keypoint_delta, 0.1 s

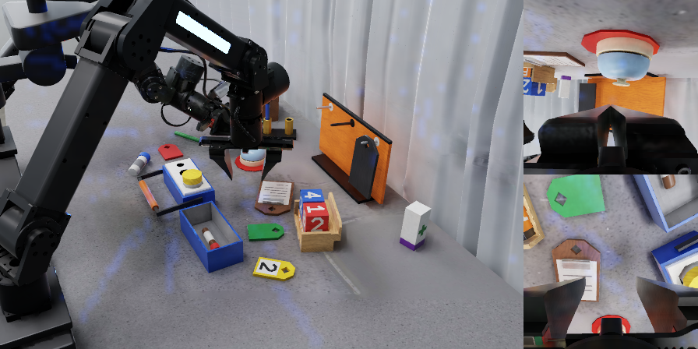R -27 534 860, -1 99 15, -100 -2 7, 57. L -38 538 1045, 87 36 -35, 33 10 94, 0. Camera 611, 0 53 85, 100 0 0

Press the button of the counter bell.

R497490485488501488508501486 L504502497504496506504499505
